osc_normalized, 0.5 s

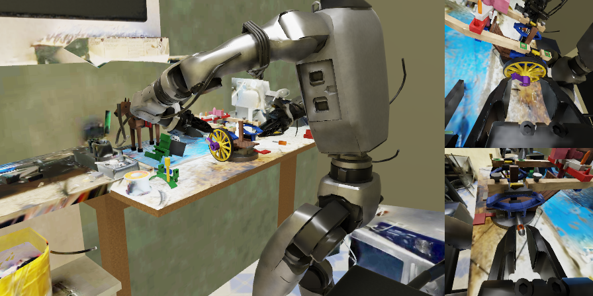R 218 -53 46, 23 90 -37, 97 -25 0, 13. L 250 135 80, -27 -84 -47, -90 6 43, 39. Camera -363 749 302, 64 -71 -29, -74 -67 0

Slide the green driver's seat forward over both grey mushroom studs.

[0.000, 0.000, 0.000, 0.000, 0.000, 0.000, 0.69, -0.017, 0.074, 0.086, -0.018, -0.263, -0.001, 0.03]
